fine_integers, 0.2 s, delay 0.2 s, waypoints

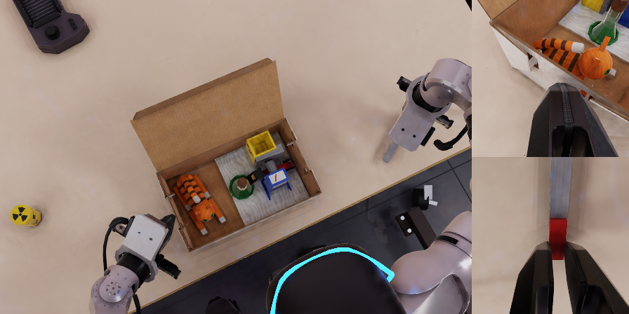R 245 -332 30, -3 -1 -100, 82 57 -3, 12. L 243 132 66, 48 -66 -58, -80 -59 1, 0. Camera 123 67 918, 20 -9 -98, -41 -91 0
24526,-33233,2994,-14478,-27678,334,1231,24266,13151,6591,22079,-11046,11318,0

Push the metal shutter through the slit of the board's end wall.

24067,-31525,4483,-18731,-25092,128,0,24271,13136,6601,22093,-11110,11354,0
